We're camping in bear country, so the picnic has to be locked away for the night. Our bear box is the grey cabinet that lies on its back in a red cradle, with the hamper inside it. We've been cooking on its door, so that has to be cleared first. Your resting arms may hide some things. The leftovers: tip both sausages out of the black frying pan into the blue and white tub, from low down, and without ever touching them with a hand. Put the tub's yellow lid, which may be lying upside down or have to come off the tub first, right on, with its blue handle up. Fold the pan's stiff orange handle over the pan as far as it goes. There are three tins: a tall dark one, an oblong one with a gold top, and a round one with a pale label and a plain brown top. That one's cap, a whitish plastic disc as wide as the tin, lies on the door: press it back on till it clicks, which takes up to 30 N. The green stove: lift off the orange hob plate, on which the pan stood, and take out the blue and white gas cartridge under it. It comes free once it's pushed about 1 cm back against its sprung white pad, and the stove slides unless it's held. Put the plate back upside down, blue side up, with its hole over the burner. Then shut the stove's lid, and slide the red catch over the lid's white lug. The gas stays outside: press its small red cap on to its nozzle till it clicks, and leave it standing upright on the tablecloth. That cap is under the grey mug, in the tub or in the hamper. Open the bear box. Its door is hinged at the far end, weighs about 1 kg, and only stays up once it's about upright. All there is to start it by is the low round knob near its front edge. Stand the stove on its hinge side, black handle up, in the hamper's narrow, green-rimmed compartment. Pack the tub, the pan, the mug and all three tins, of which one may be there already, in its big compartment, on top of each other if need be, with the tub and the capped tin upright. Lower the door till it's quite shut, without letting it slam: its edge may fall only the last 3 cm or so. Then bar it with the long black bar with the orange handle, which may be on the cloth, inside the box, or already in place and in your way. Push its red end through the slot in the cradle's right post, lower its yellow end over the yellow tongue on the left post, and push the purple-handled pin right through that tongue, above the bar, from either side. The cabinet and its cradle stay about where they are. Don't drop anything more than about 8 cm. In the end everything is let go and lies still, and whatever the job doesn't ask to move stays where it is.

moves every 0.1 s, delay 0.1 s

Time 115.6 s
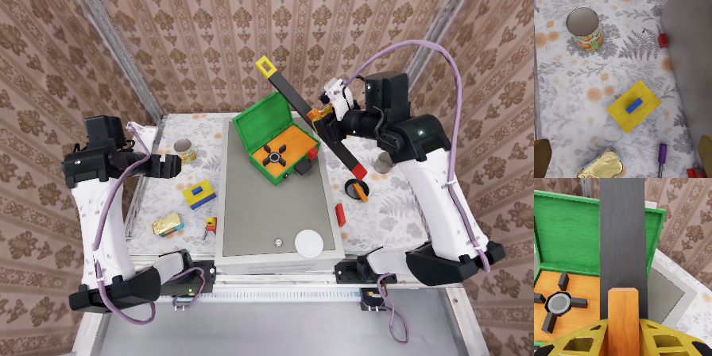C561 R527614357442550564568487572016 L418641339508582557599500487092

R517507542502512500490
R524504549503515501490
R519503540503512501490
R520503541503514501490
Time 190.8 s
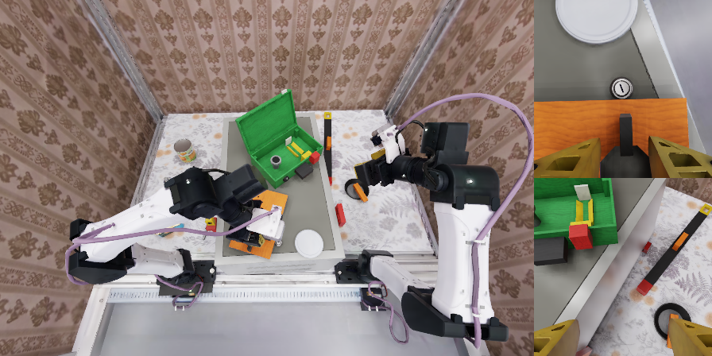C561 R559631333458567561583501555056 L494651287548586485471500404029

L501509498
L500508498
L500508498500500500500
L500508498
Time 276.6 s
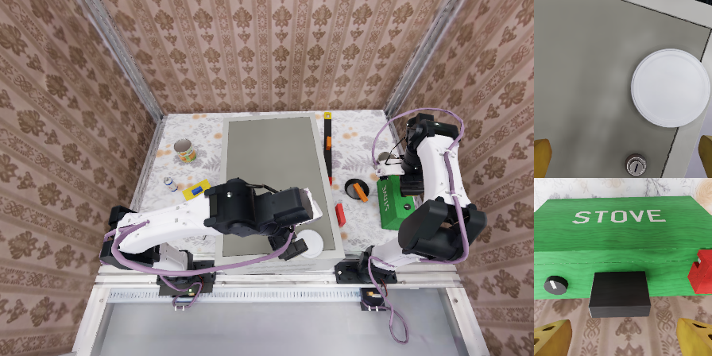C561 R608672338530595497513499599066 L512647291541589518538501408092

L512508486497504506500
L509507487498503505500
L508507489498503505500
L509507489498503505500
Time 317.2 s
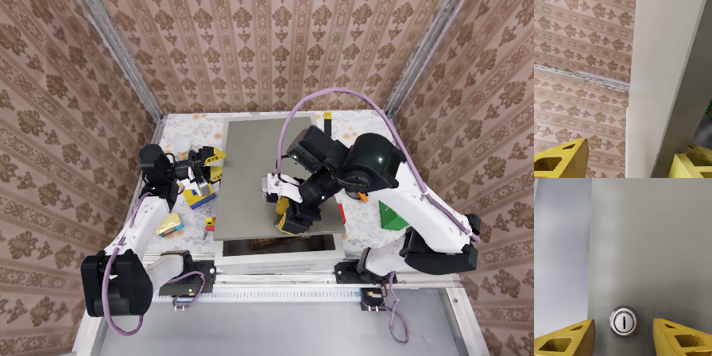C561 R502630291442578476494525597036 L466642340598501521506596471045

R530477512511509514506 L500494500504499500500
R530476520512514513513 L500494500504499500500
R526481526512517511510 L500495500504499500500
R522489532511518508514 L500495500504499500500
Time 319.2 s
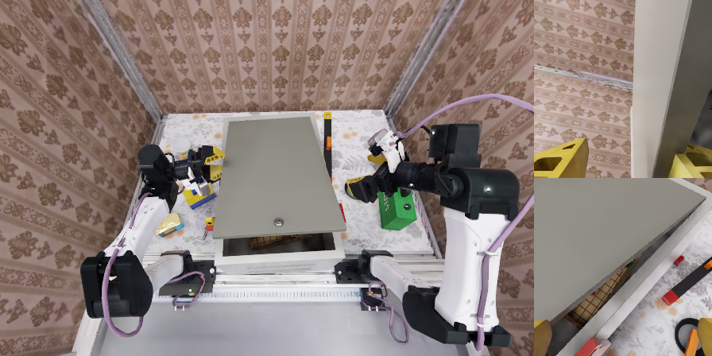C561 R552625323443563553569502572093 L466641340598500522506596474045

R505495503506502503500
R504495503505502503500
R503494503505501503500
R504495504505502503500
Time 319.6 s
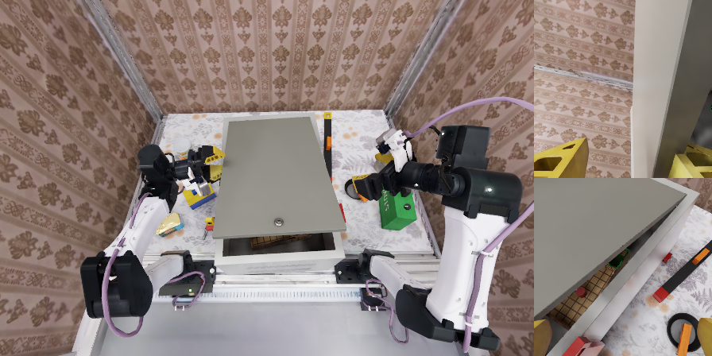C561 R556625325446562557574502567093 L466641340598500522506596474045

R504495504505502503500
R503496504505502503500
R504494505505502503500
R502494504505501502500
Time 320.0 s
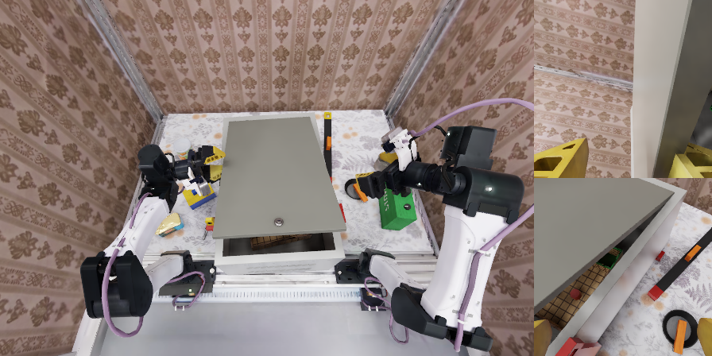C561 R559625326449562560577502563093 L466641340598500522506596474045

R499493503505500502500
R497494502505498502500
R496494502505498502500
R496494502505498502500
R496494502505498502500
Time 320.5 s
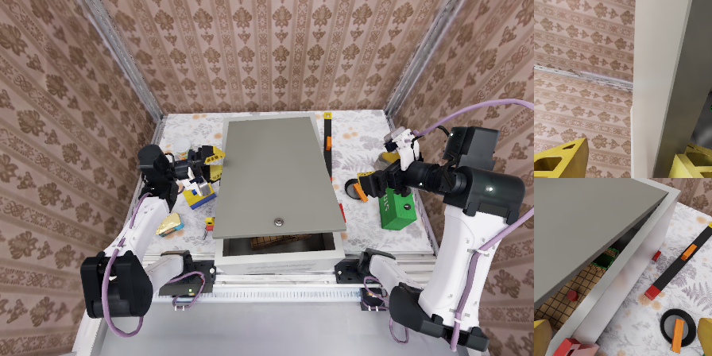C561 R560625326450561561578502562093 L466641340598500522506596474045

R497495501504499502500
R498496501503499501500
R499498500
hold
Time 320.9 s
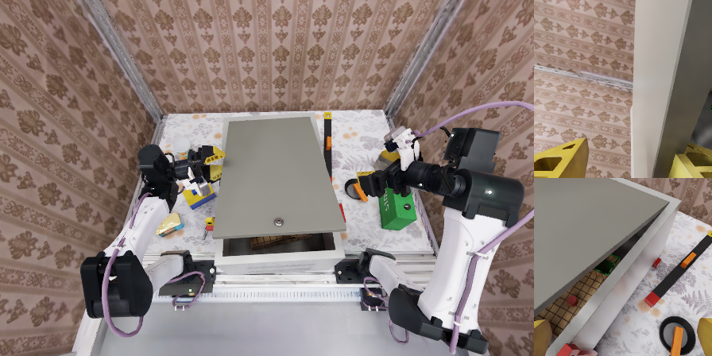C561 R559624327448558563577500564093 L466641340597500522506596474045

hold
hold
hold
L500493502496499499500
L500487504491497498500
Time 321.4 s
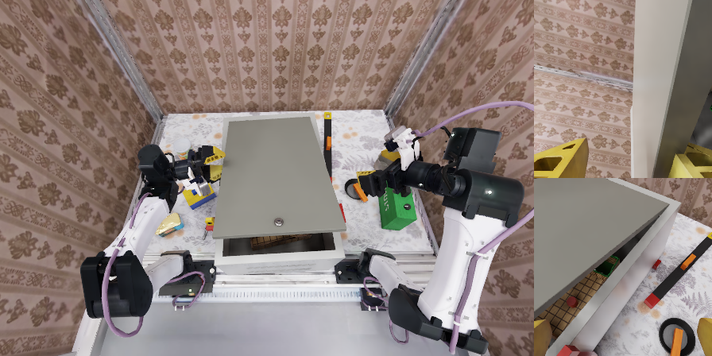C561 R559624327448557563577500564093 L466641340597500522506596474045

L499477509487496497500
L499470512484495496500
L500467515481494495500
L500468517479494495500
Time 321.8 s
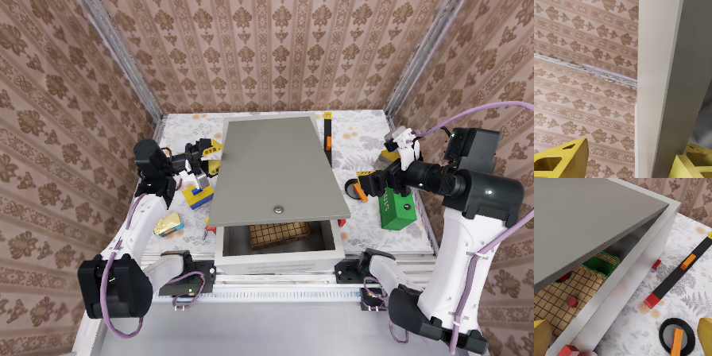C561 R559624327448557563577500564093 L466634343596499526510594466045

L500469520478494494500
L500469523477494494500
L499470529475494493500
L498472534473493492500
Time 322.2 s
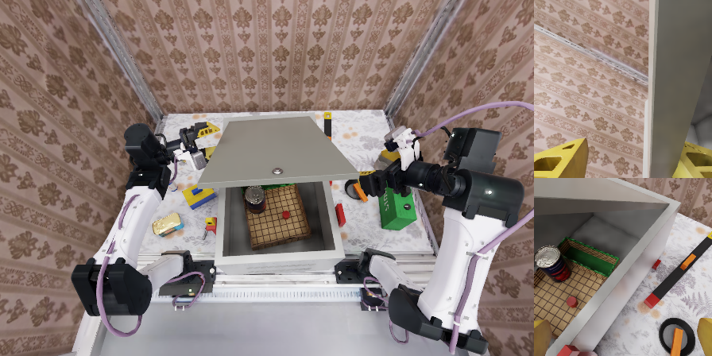C561 R559624327448557563577500564093 L466621348594499534518586452045

L498474540473492490500
L497476545472491490500
L495481551471490488500
L493486557470488487500
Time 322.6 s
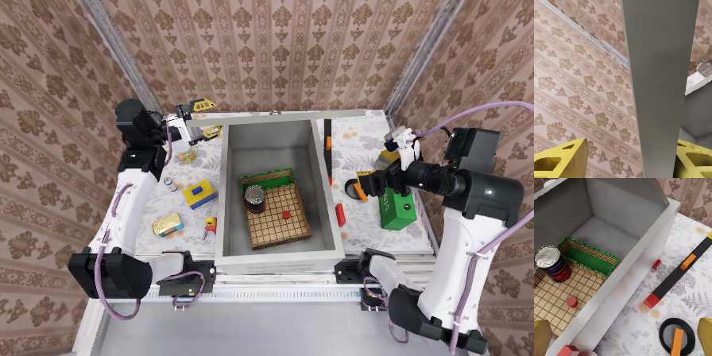C561 R559624327448557563577500564093 L466607356593497537527574439045

L492494561468488486500
L490501565468487485500
L490512555473488489500
L489518558472488488500
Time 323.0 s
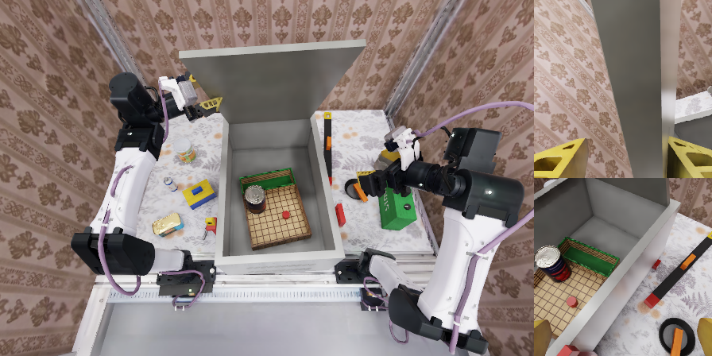C561 R559624327448557563577500564093 L467596366590493542538558428045

L489520562471489486500
L489521572468489484500
L488523576467489483500
L488528577466491483500
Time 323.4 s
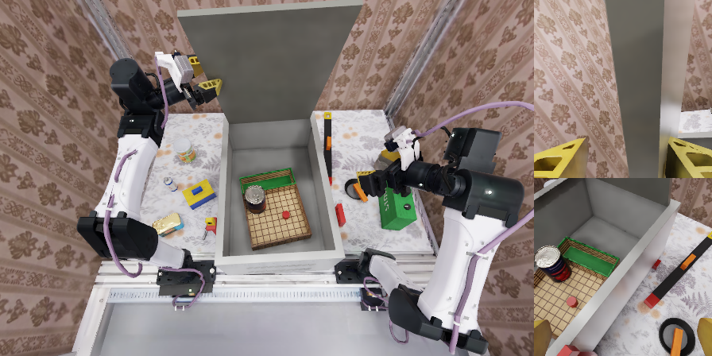C561 R559624327448557563577500564093 L466591375588489546546540421045

L488535564471492487500
L488540565470494487500
L489544555474494491500
L488546563471495490500
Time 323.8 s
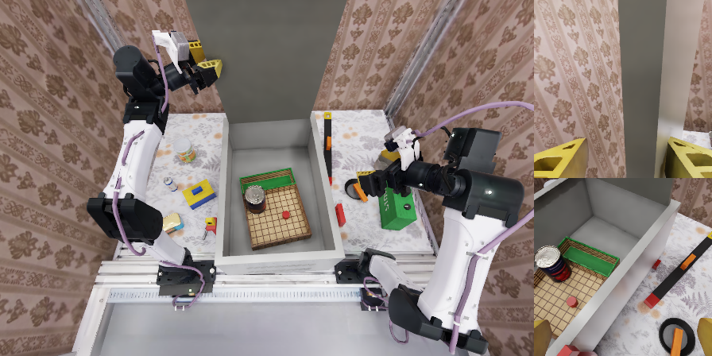C561 R559624327448557563577500564093 L466586384586485548550523417045

L488550556474495493500
L488552551476495495500
L489555545478494497500
L489556553475495495500
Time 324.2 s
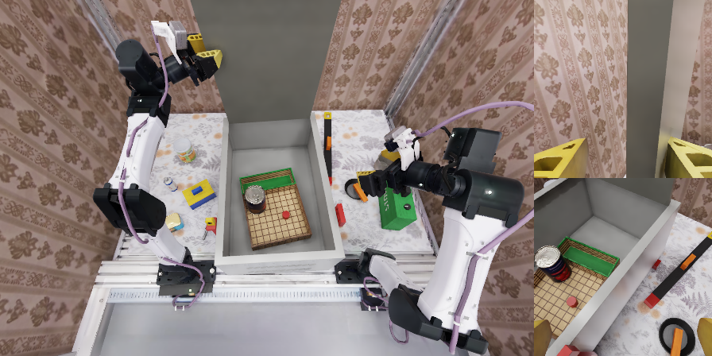C561 R559624327448557563577500564093 L466584388586482548551513415045

L489557553476495496500
L489558551477495497500
L489560546478495499500
L489560545479494500500
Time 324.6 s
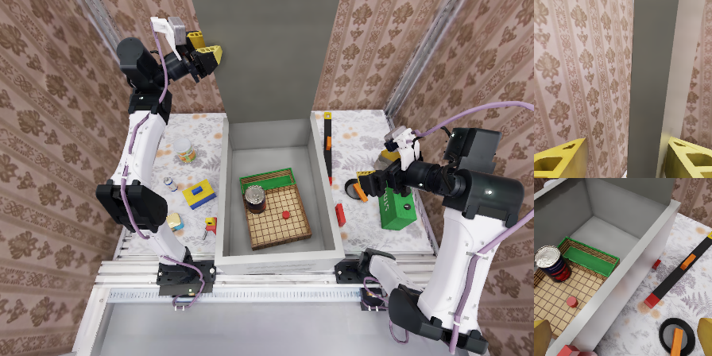C561 R559624327448557563577500564093 L466583390586480548550509414045

L490560545480494500500
L490560544480495500500
L490560543480495500500
L491558544478496499500
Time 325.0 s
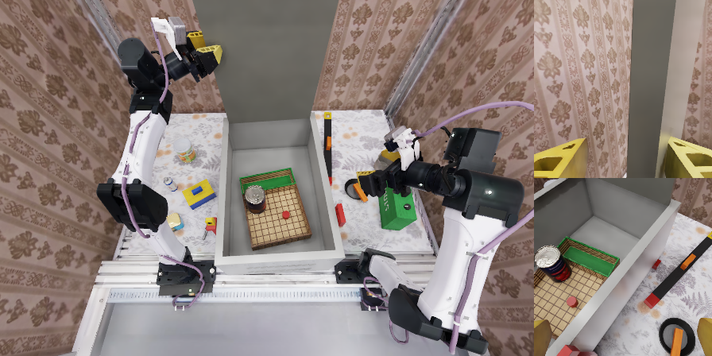C561 R559624327448557563577500564093 L466585392585480549551507414045

L491552543477497497500
L493540536478499496500
L496526526481501495500
L498512516486502495500
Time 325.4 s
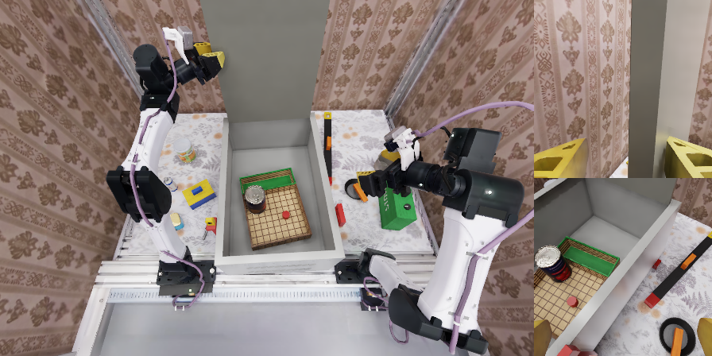C561 R559624327448557563577500564093 L463598405582485555555492417045

L500502506490503496500
L502497501493504497500
L502497500494505497500
L502500501493505498500
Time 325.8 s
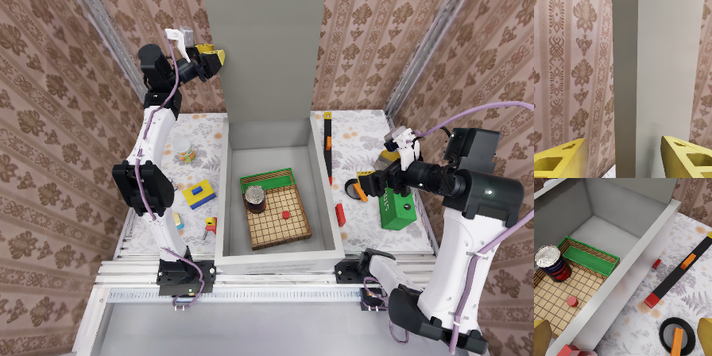C561 R559624327448558563577500564093 L462600410581486557555483418045

L502502503493505498500
L503502501494505499500
L503501497495505499500
L503501495495504500500
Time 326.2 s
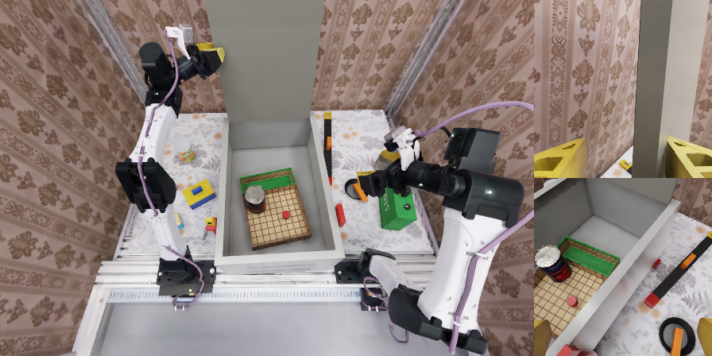C561 R559624327448558563577500564093 L462600413581485557554480418045

L503501495496504500500
L503501495496504501500
L503501495497504501500
L503502495497503501500
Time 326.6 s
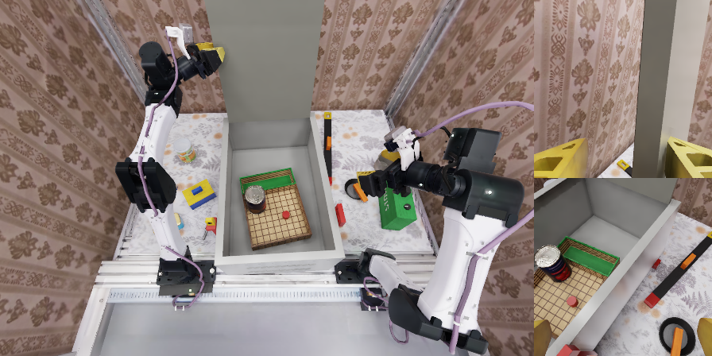C561 R559624327448558563577500564093 L462599413581485557553478418045

L503503495498503501500
L502502496498503501500
L502501496499503501500
L501500496
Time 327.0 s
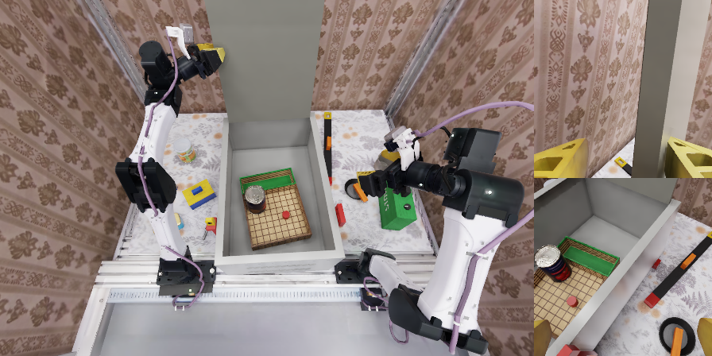C561 R559624327448558563577500564093 L462600413582487556552476418045

L501498497
L500498498
L500498499
L500497499
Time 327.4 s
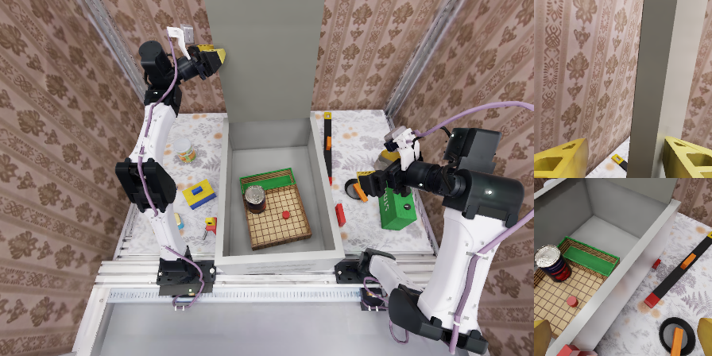C561 R559624327448558563577500564093 L463601412583488555551476418045

L500497499
L500497499
L500497499
L500497499
L500498500
L500498500
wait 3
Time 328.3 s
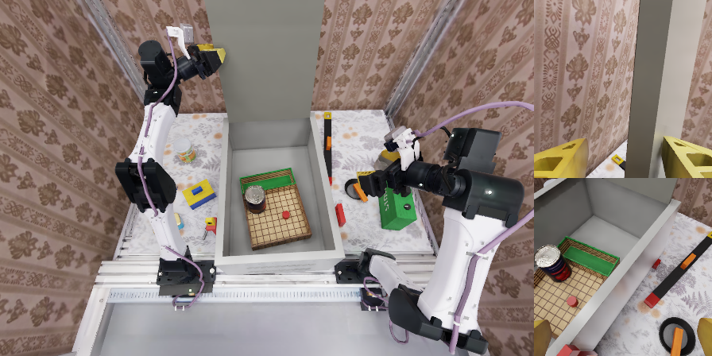C561 R559624327448558563577500564093 L463600412583487555551476417045

hold
R492498498494506503500 L491500498501500501500
R485497495488511505500 L483500496501501502500
R473493492485510507500 L473502487499500506500
R471488494485511508500 L467503477496498508500
R483487500490511506500 L479502477496499507500
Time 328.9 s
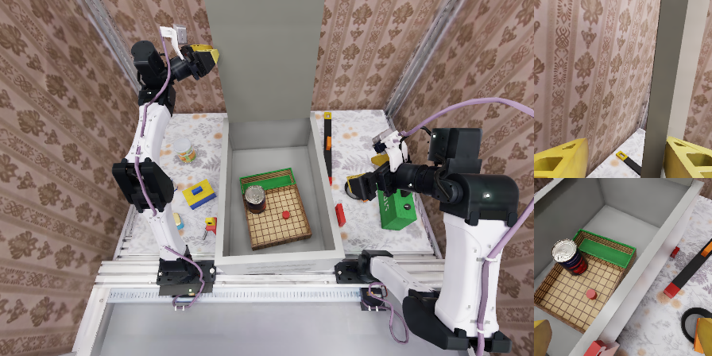C561 R551625323446564555577511563093 L456601412582490556553477418045

R487490504491511506500 L496502464495500509507
R486493506490510505500 L511505455493502511507
R478493502490505505500 L516513448490502513505
R484492502493505504500 L515511458492502510500
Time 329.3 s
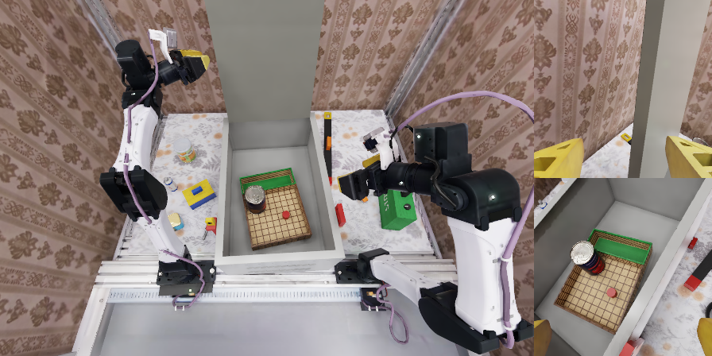C561 R545623320445567550579521558093 L451601404581499559557477421051

R488492502495505504500 L516515458491502510507
R489493501495504503500 L516522459490501511507
R485491499496501504500 L517527454487500513500
R489491501498501503500 L513520462490500510500
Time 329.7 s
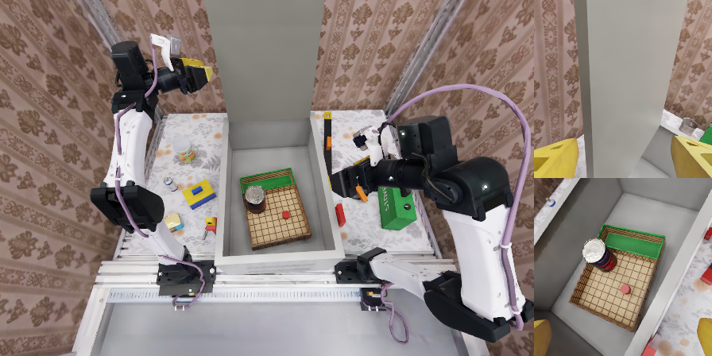C561 R540623320444570545579527555093 L455603393582511557558477422057

R494493503499502502500 L512517459491500511507
R497494503 L512520457491499512507
R498493503 L514523452489499514500
R497493503 L512519460491500511500
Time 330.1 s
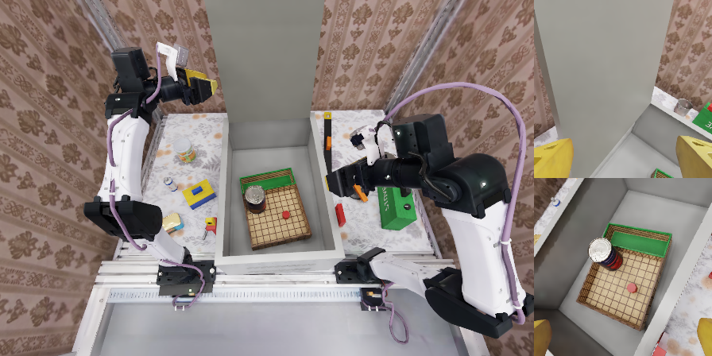C561 R538623320444570543579530554093 L458606382580523556560477424064

R497493503 L510518458491499512529
R498495503 L509521457490499513529
R499497503 L512522450489499514515
R499498503 L509516458492500511500
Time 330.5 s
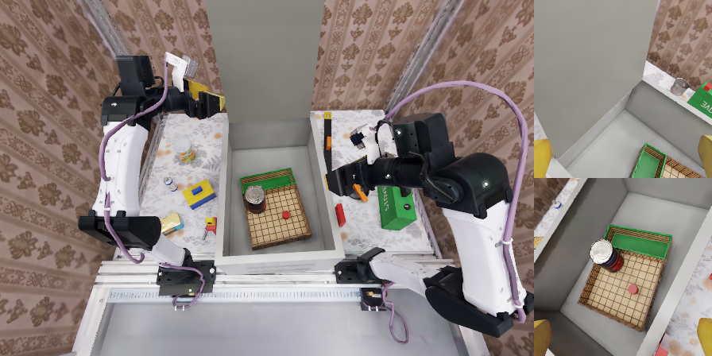C561 R538622320443570544579530554093 L462610372577535554563477426092

R499498502 L507516456492499511500
R499498502 L506520456490498513500
R499498501 L510523450488499514500
R499498501 L507519459491499511500
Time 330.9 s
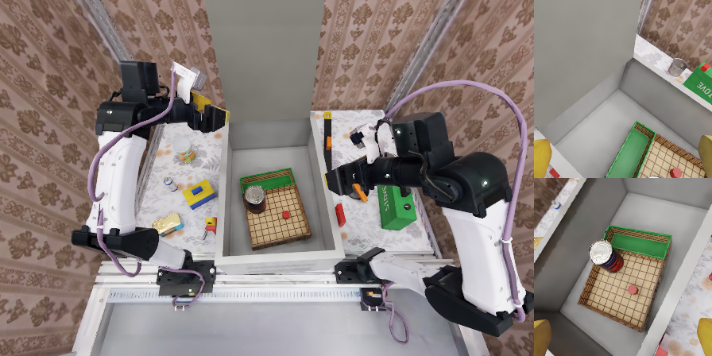C561 R538622320443570544579530554093 L465612360572546551565478428092

R499498501 L504518459491498512500
R499498501 L503519456491497513500
R499498501 L506522450488498514500
R499499501 L502517459491498511500
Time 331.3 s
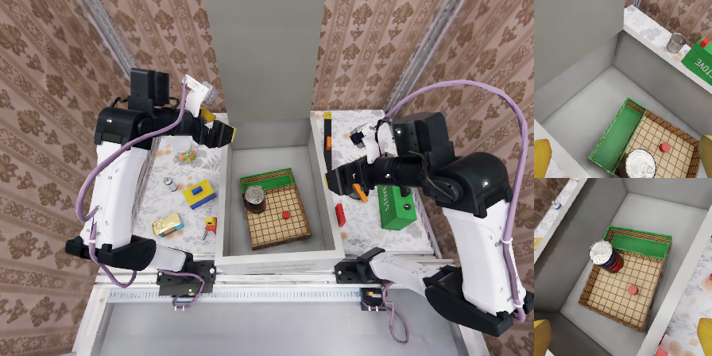C561 R538621320443570544579530554093 L469616349567557547567481428092

L499516460491497510500
L499515461492497510500
L501515459492498510500
L500514462492498509500
